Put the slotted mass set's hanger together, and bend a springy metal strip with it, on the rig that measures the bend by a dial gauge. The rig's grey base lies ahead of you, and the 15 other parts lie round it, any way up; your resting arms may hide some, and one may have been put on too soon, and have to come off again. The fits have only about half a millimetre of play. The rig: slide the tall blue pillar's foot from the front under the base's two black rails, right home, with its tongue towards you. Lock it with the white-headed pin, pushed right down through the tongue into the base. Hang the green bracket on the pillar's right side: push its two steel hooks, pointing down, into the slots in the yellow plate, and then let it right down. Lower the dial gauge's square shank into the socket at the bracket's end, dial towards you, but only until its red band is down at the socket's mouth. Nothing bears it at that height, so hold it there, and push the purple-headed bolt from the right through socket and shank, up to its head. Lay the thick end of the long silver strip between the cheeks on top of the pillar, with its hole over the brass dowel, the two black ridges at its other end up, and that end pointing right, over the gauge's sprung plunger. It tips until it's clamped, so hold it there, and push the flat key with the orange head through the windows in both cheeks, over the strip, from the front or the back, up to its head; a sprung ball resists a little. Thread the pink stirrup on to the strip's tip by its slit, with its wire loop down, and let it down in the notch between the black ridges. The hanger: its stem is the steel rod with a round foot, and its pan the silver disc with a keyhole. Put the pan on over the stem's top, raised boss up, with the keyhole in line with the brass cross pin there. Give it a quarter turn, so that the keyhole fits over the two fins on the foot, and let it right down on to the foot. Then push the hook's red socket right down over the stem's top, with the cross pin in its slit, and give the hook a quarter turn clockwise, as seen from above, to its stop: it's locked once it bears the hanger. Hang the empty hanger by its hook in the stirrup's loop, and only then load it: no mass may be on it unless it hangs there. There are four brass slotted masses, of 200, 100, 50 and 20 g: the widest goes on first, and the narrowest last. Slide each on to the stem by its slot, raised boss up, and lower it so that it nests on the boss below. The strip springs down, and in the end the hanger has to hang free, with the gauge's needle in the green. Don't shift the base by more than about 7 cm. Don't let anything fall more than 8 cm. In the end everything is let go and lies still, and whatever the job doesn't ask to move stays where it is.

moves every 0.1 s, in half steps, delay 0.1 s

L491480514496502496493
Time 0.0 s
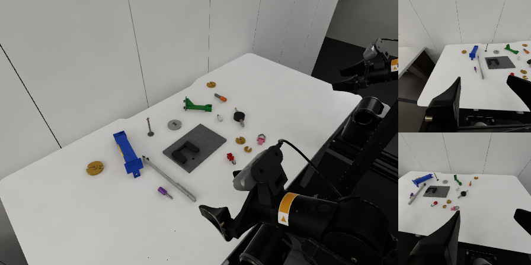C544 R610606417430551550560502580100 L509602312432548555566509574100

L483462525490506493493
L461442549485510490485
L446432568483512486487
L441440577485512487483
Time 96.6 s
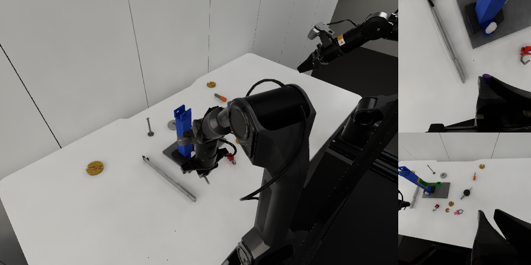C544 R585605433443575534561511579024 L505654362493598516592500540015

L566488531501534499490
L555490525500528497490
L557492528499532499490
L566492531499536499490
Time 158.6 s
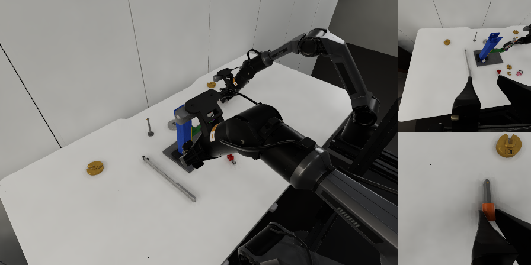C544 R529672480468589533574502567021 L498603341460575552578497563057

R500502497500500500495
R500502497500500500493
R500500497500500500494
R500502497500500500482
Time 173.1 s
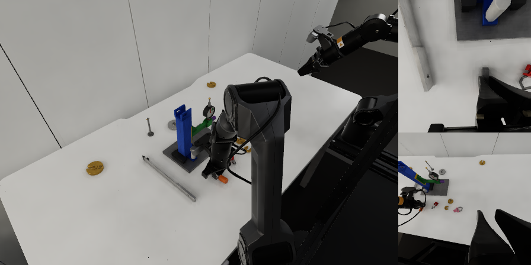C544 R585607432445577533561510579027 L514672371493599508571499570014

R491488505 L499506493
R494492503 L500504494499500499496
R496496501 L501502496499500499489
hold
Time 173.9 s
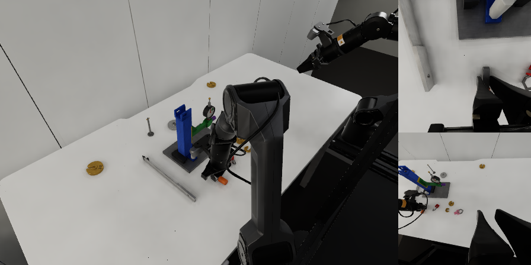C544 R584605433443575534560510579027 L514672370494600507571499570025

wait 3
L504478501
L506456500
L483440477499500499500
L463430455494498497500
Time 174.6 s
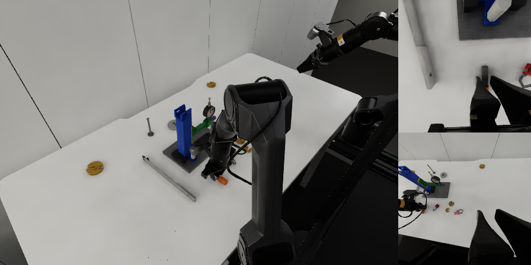C544 R584605433443575534561510579027 L514668370494599508571499571026

L446448441493498496500
L442466434492498494500
L446478438492500494500
L450482442494500494500
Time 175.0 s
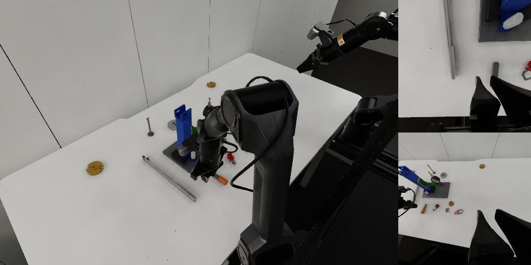C544 R584605433443575534561510579027 L504661361496600505569499572026

L457484450494500494500
L464486457496500496500
L472488466
L485490476
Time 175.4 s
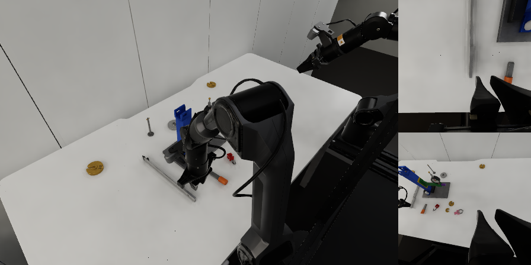C544 R584605433443575534561510579027 L497660354498600502569500573026

L489496483
L490502487
L489506488499500499500
L490508487
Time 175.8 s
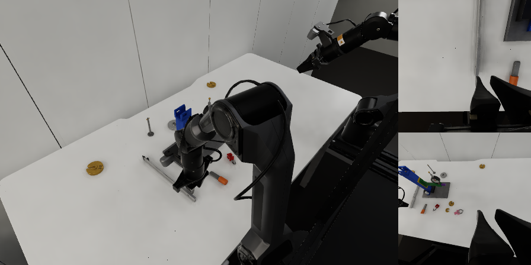C544 R584605433443575534561510579027 L495660351499600502569500572026

L495512491
L497516497
L499518499
L500514500
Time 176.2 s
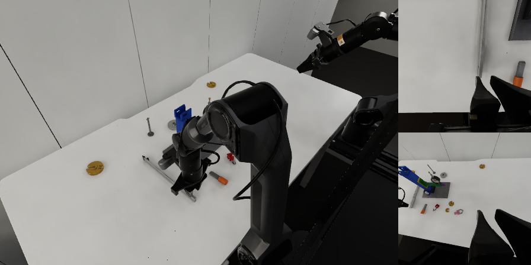C544 R584605433443575534561510579027 L494663350499600501569500572026

L500506500
hold
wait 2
L500518500
L499530499
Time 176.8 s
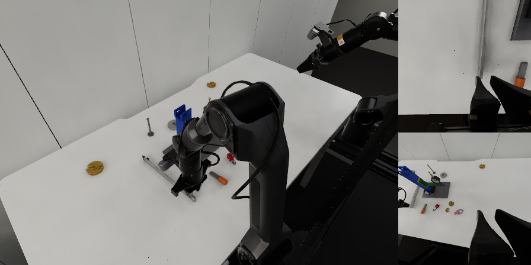C544 R584605433443575534561510579027 L494664350499600501569500572026

L499534499
L499530499
L500520500
L500516500
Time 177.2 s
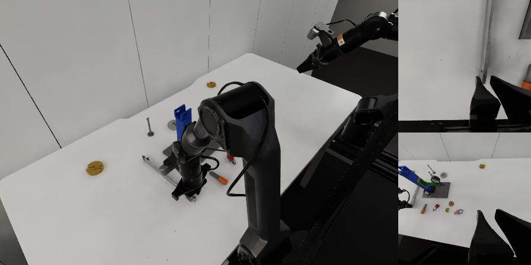C544 R584605433443575534561510579027 L494669350499600501569500572026

L500516500
L500518500
L500514500
L500510500
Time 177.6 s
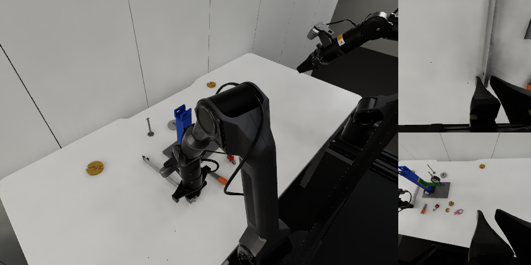C544 R584605433443575534561510579027 L494672350499600501569500572026

L500510500
L501508499499500499492
L501504499499500499492
L500502500500500500492
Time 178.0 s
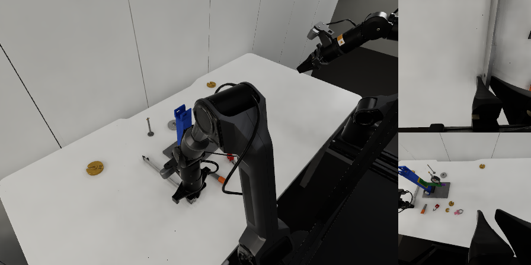C544 R584605433443575534561510579027 L494673350500600501569500572018

L500500500500500500495
L500500500500500500494
hold
hold
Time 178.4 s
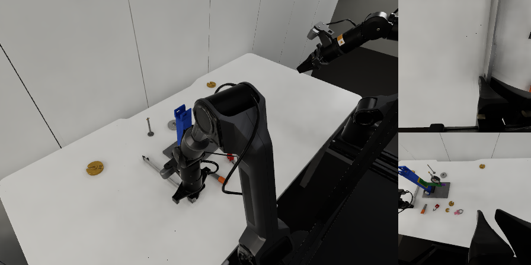C544 R584605433443575534561510579027 L494673350500600501569499572011

hold
L500500500500500500495
L500500500500500500495
L500500500500500500493
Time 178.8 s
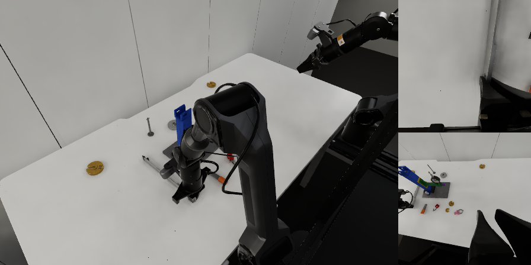C544 R584605433443575534561510579027 L494673350500600501569499572008

L500502500500500500493
L500502500500500500493
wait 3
R507478496 L500478500
R514456492 L500456497
R516424499504498499500 L519430482501506499493
R514402506509498497500 L533412468506514497493
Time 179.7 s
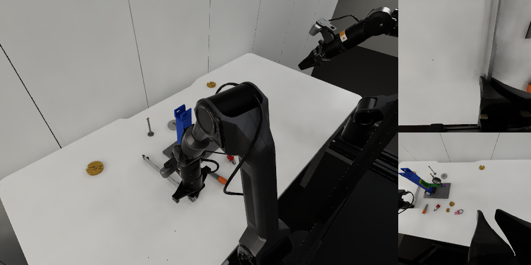C544 R585599433443574534561510579027 L495668349500600502569499572008

R502412526517496495505 L550426451507520496493
R494434542524496493505 L559446443507524496493
R489456552526496492500 L558462445507524496493
R485474553527496491500 L558466445510524496493
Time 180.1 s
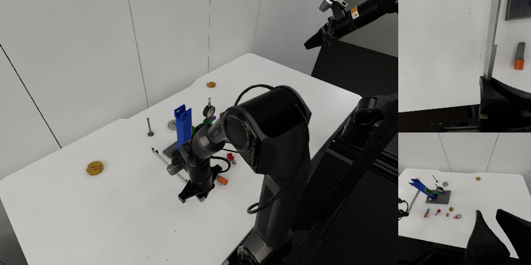C544 R585583437441569542559502581032 L504659341502600505577495563008

R483482555531496492500 L559466446511526497493
R482486553533496494500 L559468449511524497493
R481488552535494494500 L563468450513528496493
R479490551538492494500 L567468455513532496493
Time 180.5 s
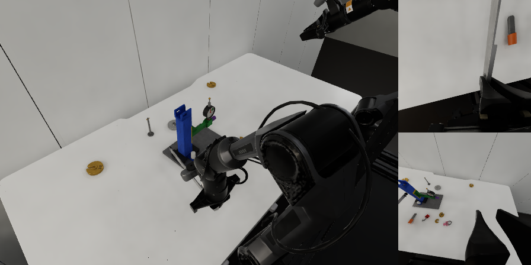C544 R583580445442563552558487580032 L513654331505599511585490551008

R481494541533492494500 L559474463511528495493
R479498539534490492500 L554472487511530495493
R475498541537488489500 L555470508514536495493
R468498539541486488500 L552466539517540495493
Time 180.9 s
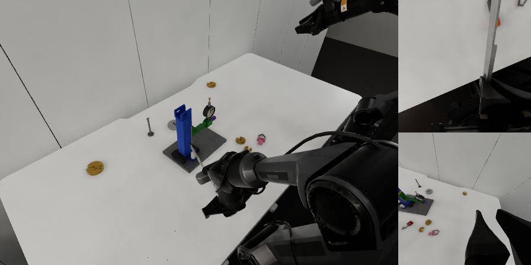C544 R579576452440552561554470578032 L522650328510598517592485536008

R465496536544484488500 L547464557519542493493
R464496526543482489500 L540462576520542495493
R464496521540480489500 L535464583520540495493
R473502512528484489500 L527474563513530496493
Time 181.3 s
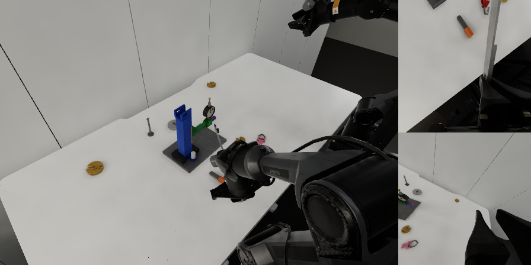C544 R574573457437539567546450573032 L529645337517596523597480512008

R470504507528482489500 L529472561513530496493
R466506505530480488500 L531470567514532495493
R473508504524484491500 L527474554511526495493
R469506499527482491500 L529474559511528495493
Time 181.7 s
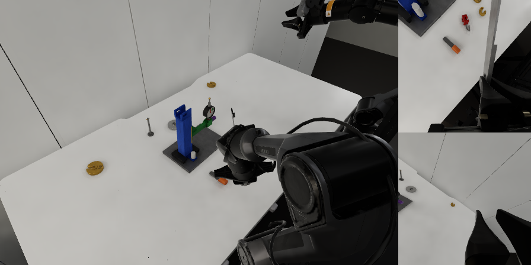C544 R569572458432532566537437568032 L532642347523594526597478495008

R465508495528480489500 L534470564514534495493
R470512495523482489500 L530474554513528496493
R468514489523480489500 L531472559513530496493
R464514485526478489500 L534470564513534493493
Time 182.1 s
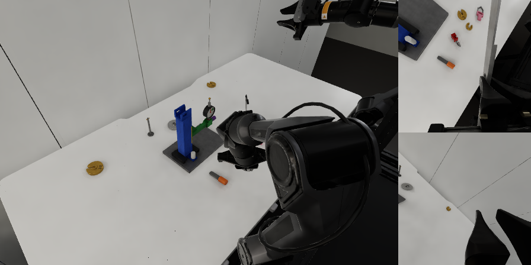C544 R565571458427525563529427562032 L536639356528592528595477480008

R471516487521482491500 L530472554511528495493
R468518481523478489500 L530472549511526495493
R462518475526474489500 L529474547510526496493
R457522467528468489500 L523478533507522496493
